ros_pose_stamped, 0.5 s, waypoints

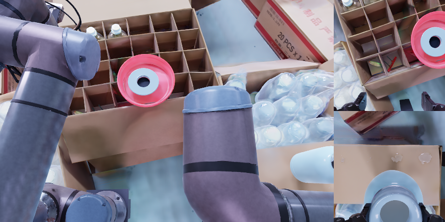R 127 -573 568, 7 0 -100, -9 100 0, 75. L 390 270 717, 0 4 -100, -16 -99 -4, 88. Camera 36 -1 1291, 36 -2 -93, -3 -100 1
right_pose: {position: {x: 0.1269, y: -0.5728, z: 0.5682}, orientation: {x: -0.047, y: 0.998, z: 0.000, w: 0.033}}
right_gripper: {position: 0.0752}
left_pose: {position: {x: 0.3902, y: 0.2695, z: 0.7172}, orientation: {x: -0.996, y: 0.081, z: 0.004, w: 0.021}}
left_gripper: {position: 0.0876}

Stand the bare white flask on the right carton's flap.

right_pose: {position: {x: 0.0980, y: -0.5783, z: 0.5301}, orientation: {x: -0.047, y: 0.998, z: 0.002, w: 0.033}}
right_gripper: {position: 0.0653}
left_pose: {position: {x: 0.3902, y: 0.2696, z: 0.7174}, orientation: {x: -0.996, y: 0.082, z: 0.003, w: 0.021}}
